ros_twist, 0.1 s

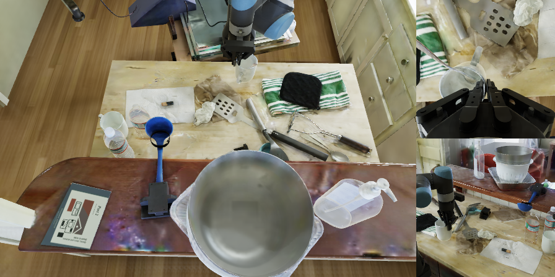R 245 -26 120, 0 0 -100, -5 -100 0, 6. Camera 989 -115 935, -45 -1 -89, -2 100 0

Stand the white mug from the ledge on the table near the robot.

twist: {linear: {x: 0.001, y: 0.001, z: -0.010}, angular: {x: 0.00, y: 0.00, z: 0.00}}
gripper: {position: 0.000}
